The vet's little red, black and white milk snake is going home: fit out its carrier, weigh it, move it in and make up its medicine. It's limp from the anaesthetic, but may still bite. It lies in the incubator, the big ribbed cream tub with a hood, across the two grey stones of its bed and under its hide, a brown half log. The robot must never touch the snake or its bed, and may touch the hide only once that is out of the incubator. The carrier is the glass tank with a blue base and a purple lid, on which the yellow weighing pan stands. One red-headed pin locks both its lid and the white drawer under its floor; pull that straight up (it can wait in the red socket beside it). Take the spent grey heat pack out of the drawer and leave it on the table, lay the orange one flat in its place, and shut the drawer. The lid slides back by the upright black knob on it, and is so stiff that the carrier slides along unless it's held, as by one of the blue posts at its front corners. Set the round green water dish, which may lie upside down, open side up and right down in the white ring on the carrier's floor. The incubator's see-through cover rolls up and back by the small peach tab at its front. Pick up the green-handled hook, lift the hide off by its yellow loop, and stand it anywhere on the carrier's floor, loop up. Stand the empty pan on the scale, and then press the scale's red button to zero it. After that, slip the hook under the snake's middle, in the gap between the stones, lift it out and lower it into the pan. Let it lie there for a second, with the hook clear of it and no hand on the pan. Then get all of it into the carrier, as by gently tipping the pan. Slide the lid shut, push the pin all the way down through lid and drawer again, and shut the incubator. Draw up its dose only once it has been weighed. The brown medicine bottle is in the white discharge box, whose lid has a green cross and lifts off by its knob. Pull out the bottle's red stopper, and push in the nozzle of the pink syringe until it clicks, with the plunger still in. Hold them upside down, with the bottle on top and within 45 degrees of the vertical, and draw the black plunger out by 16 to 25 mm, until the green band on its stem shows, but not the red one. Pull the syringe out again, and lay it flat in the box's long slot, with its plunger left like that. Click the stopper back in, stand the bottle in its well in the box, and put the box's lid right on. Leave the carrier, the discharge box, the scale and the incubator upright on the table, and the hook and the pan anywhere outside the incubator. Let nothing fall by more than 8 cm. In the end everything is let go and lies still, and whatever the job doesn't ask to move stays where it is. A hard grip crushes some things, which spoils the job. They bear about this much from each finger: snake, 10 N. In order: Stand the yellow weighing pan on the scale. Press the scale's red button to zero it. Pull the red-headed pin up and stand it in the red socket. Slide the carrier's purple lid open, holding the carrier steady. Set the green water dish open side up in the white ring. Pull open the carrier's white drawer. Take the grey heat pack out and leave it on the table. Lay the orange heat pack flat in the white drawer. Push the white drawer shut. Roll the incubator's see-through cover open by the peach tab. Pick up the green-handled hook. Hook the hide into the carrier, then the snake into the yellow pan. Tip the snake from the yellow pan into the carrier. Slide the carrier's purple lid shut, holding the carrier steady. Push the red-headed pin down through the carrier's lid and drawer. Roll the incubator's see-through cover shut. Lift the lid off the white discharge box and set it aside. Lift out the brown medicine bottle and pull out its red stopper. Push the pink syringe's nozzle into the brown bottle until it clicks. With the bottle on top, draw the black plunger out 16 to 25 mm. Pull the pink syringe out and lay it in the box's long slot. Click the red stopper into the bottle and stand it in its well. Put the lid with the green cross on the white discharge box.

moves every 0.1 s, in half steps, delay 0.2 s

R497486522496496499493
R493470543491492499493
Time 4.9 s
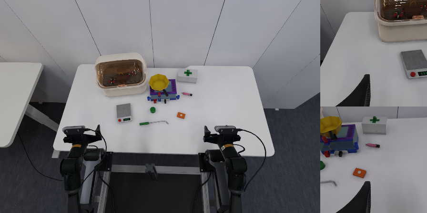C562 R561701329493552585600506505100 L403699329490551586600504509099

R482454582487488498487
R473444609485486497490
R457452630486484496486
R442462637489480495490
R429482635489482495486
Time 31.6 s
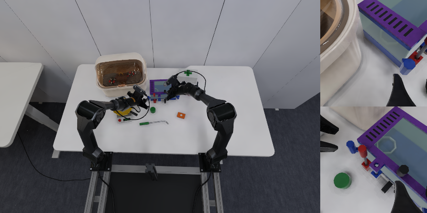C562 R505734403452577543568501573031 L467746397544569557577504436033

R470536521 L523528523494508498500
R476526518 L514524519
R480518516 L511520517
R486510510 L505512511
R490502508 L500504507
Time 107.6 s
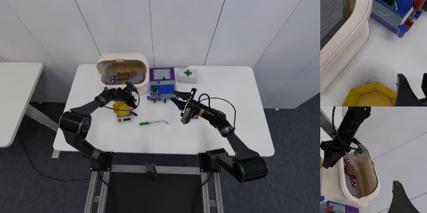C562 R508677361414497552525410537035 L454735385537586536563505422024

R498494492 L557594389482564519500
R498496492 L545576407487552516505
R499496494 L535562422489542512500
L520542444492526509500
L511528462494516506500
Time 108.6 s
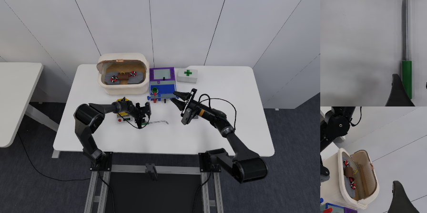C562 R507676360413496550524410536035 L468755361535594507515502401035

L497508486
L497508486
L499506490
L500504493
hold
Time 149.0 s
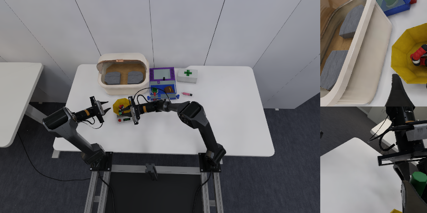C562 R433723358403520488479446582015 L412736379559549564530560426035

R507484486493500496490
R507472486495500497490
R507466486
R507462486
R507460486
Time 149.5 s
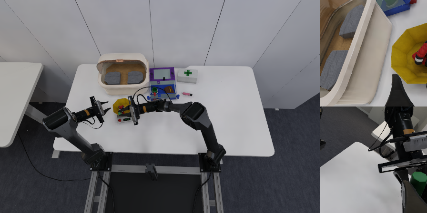C562 R434717356403521488479448583015 L412736379559549564530560426035

R506472487
R504480491
R503494495
hold
R503504499
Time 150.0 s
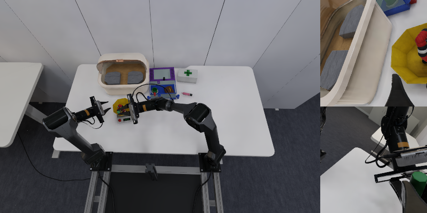C562 R434710354403521488479449583015 L412736379559549564530560426035

R503504499
R501504498
R501504498
R500504500
R501504498
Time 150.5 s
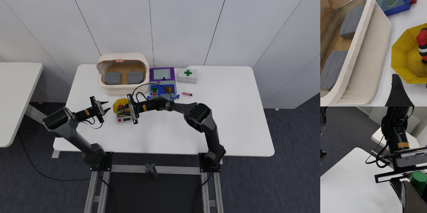C562 R434710354403521488478449584015 L412736379559549564530560426035

R501504498
R501504498
R500504500
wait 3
R498510513497500498490
R497518527494500498490
R493524539492500497490
R493528543491500499490
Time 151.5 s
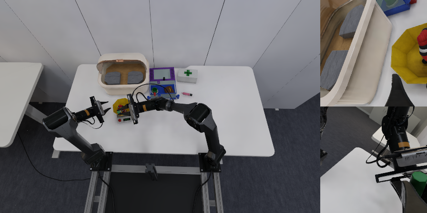C562 R434710354403522487478450584015 L412736379559549564530560426035

R493526543489500498490
R492524540489500498490
R493520539487500498490
R493518536485498497490
R493516536483498496490
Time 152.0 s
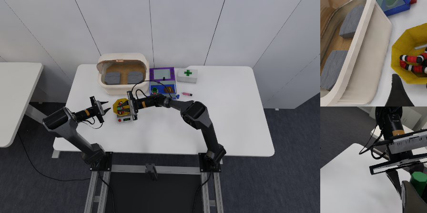C562 R433715362404523487478455587015 L412736379559549564530560426035

R493516536482498495490
R493516536479498496490
R494516537479498496490
R494516537479498496490
R496516536479500496490
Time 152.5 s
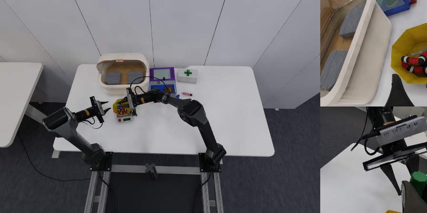C562 R430717369404524484476467591015 L412736379559549564530560426035

R498512525482500495490
R502506516485500497490
R504496501485498497490
R507490490485498497490
R506486484483498496490
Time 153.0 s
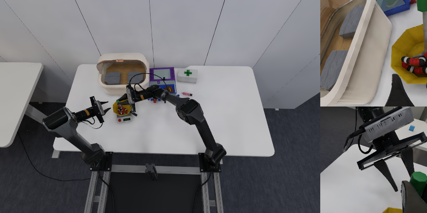C562 R430718373405525482476478595015 L412736379559549564530560426035

R506480480483498496490
R504480479485498497490
R503482478488496497490
R502488482493496500490
R503492488
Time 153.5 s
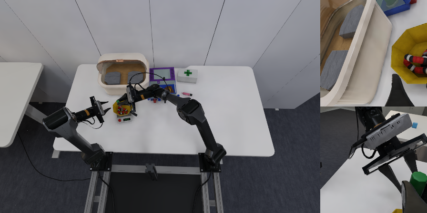C562 R430716371405525480476487596015 L412736379559549564530560426035

R503494492
R501494496
R499494497
R501494496
R499494497
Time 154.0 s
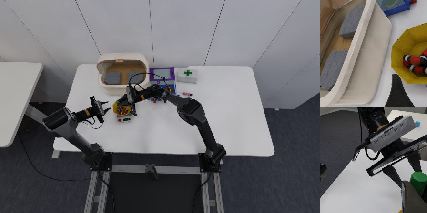C562 R431715370406525479475490596015 L412736379559549564530560426035

R499494497
R500496500
hold
hold
hold
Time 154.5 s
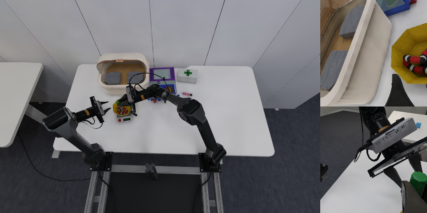C562 R431715369406525478475490596015 L412736379559549564530560426035

R503476488508502503490
R505456474517502504490
R509440465526504505490
R510436463532508507490
R514458476535518502490
R518482488537528498490
R531508504542540487490
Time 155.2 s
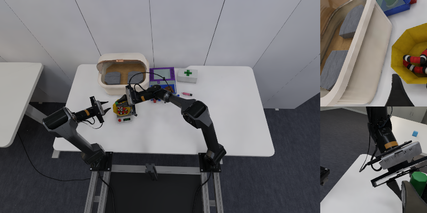C562 R433703362404524483477474594015 L412736379559549564530560426035

R543524514549548480490
R559532523553548468490
R570534528554546462490
R582542528549542451490
R590550527547538444490
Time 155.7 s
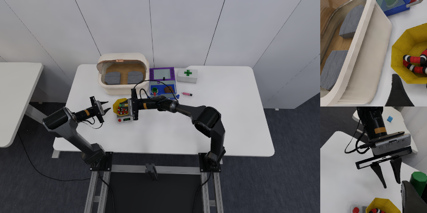C562 R442705362409536519496445584015 L412736379559549564530560426035

R595566523536530435490
R599576518530524429490
R599592510519518424490
R597600507514512421490
R593608497505504417490
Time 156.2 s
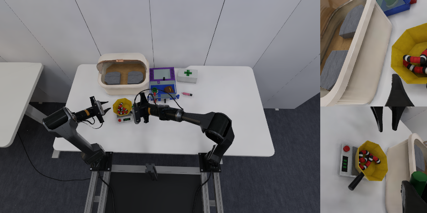C562 R459716365436561547483430569015 L412736379559549564530560426035

R590614491495500417490
R582622485484496415490
R575620481478494418490
R564618476473490422490
R557616473469488424490
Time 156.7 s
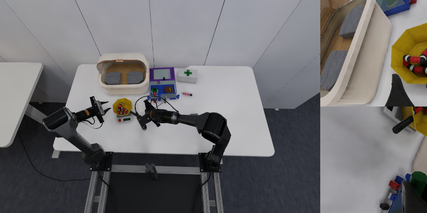C562 R476736363476587543449451571015 L412736379559549564530560426035

R540616476463486432490
R527616477462486438490
R518604483471490457490
R517594492481496471490
R517572499492498483490
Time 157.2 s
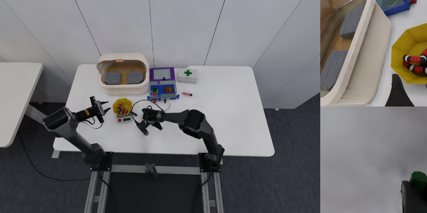C562 R481758357510597521430492571015 L412736379559549564530560426035

R516554506496500488490
R512534508499502494490
R511522509
R511514509
R513512506500500493490
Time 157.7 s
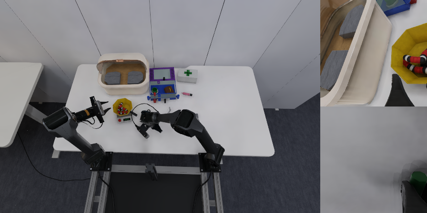C562 R482766356516597518429499570015 L412736379559549564530560426035

R513512506500500493490
R514512507500502493490
R513510506500502493490
R511504505
R507500504
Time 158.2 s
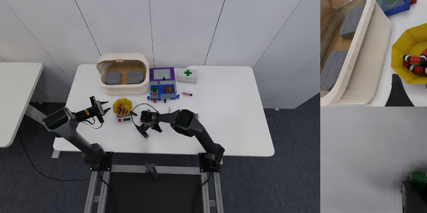C562 R482768356516597517429499571015 L412736379559549564530560426035

R503500502
hold
hold
hold
hold
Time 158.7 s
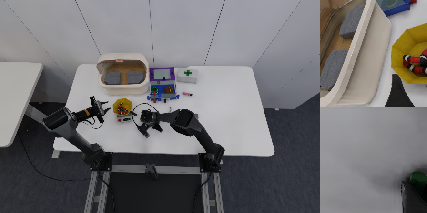C562 R483768357518597517430500571015 L412736379559549564530560426035

R500500500500500500522
R500500500500500500522
R500500500500500500517
hold
hold
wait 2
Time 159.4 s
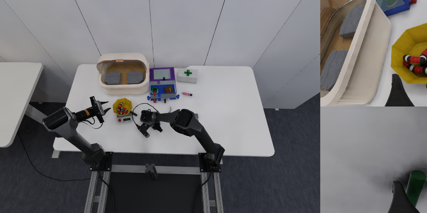C562 R483768357518597517430500571035 L412736379559549564530560426035

R492474494502502504500
R483448489504504508500
R471434493514516522500
R459430497523528537500
R455444499529538546500
R454458501533542551500
R453468502534542554500
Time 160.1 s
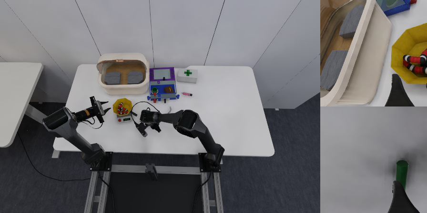C562 R480759357511596524439488578035 L412736379559549564530560426035

R451470501534542554500
R448474502533542555500
R445474499533542555500
R440474501533542555500
R436474503533542555500
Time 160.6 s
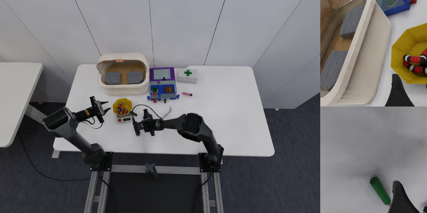C562 R472754359491586550479449583035 L412736379559549564530560426035

R429480506532542553500
R426480511533544551500
R429478513531538544500
R436478513525532538500
R456484509517522526500
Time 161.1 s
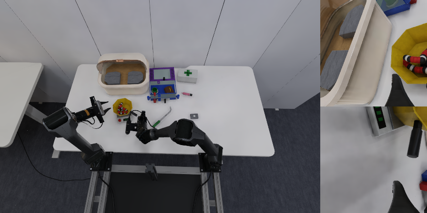C562 R459751361482568571519432571035 L412736379559549564530560426035

R471488504512514515500
R486492500507506507500
R492494497
R496496495
R496496495
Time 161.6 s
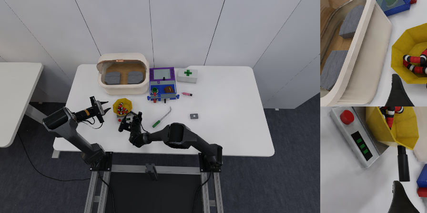C562 R452749363483558580538429560035 L412736379559549564530560426035

R496496495
R496496495
R497498498
hold
hold
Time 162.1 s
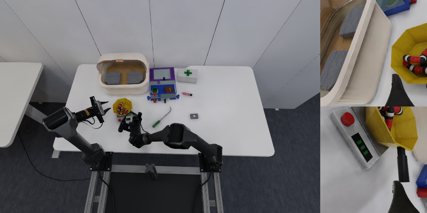C562 R452748363483558580538429559035 L412736379559549564530560426035

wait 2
R497514522
R493530546500496500500
R492536555
R492536555
R492526540
R492520531
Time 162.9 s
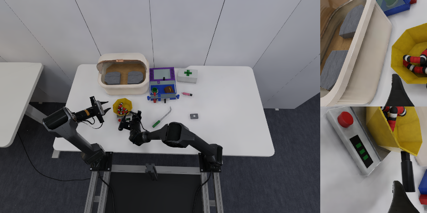C562 R451753370482557580537428559035 L412736379559549564530560426035

R493514517
R495508511
R498506506
R498504503
R499504504
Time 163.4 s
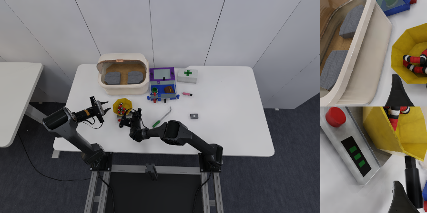C562 R450755373482557580537428559035 L412736379559549564530560426035

R499504504
R499502504497498501465
R501502503498498499465
R500500500498498499479
R500500500500500500486
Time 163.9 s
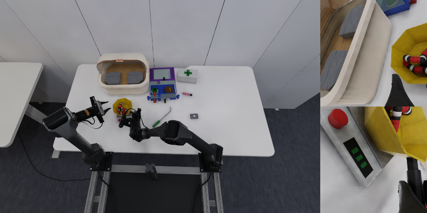C562 R449756373481558579537429560018 L412736379559549564530560426035

R500500500500500500486
R500500500500500500486
R504476501
R507454500
R520436499
R533424501
R555418503499506504490
R574416504501508503490
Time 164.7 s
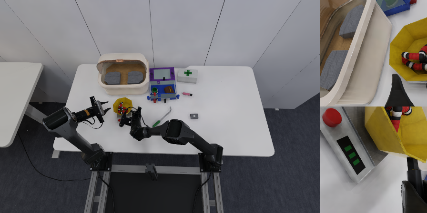C562 R452750373481558579534429561015 L412736379559549564530560426035

R589420507501510503490
R598424508501510503490
R605428512501512503490
R604430514501512503490
R603434518502512504490
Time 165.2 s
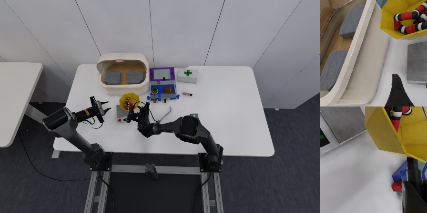C562 R468735374483559579536429560015 L412736379559549564530560426035

R604438521502512504490
R607446530501516503490
R606452539501516503490
R590468548501518503490
R575482553501518503490
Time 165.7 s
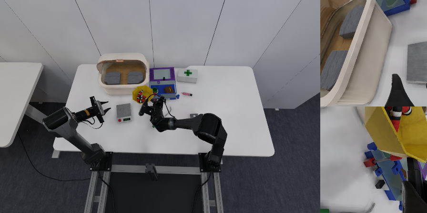C562 R487725379489558580540429557015 L412736379559549564530560426035

R544492542496518509490
R522494529491518518490
R499492516482522527490
R484490506478524533490
R478492500476524537490
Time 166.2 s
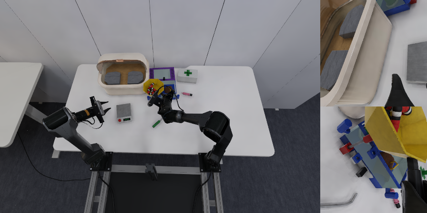C562 R499723388497562578552434554015 L412736379559549564530560426035

R476496496474524536490
R473498497472524534490
R473496497472524534490
R474498495474524536490
R476498496475524534490
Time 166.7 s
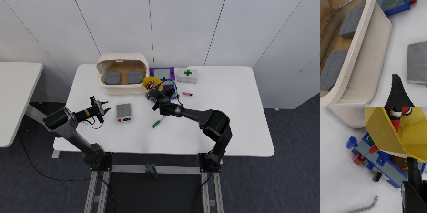C562 R495722388493573568574458553015 L412736379559549564530560426035

R479502498480522534490
R480502501482522534490
R482502502485520533490
R478502504486520536490
R478500504487520537490
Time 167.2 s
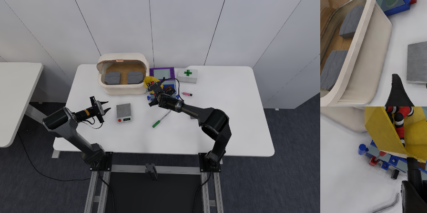C562 R492723388489580559587479545015 L412736379559549564530560426035

R478500504487520537490
R478500504487520537490
R478502504487518537490
R481504504488518536490
R482508502489518534490
